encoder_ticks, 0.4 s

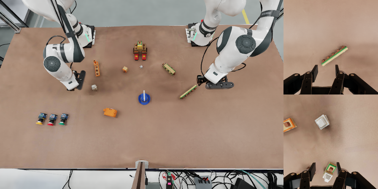R joints 61 14 -48 -136 1 135 -71, 449 -464 98, -15 -21 -97, 98 -14 -12, 54. L joints -44 1 27 -130 0 131 -17, 502 388 203, 0 -1 -100, 2 -100 1, 46. Camera 826 28 928, -33 -2 -94, 0 100 -2
2738,2209,1499,497,2062,3589,1243,54,1547,2060,2357,570,2048,3541,1859,46

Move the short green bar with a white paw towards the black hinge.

2725,2195,1437,437,2048,3652,1346,54,1547,2060,2357,570,2048,3541,1859,45
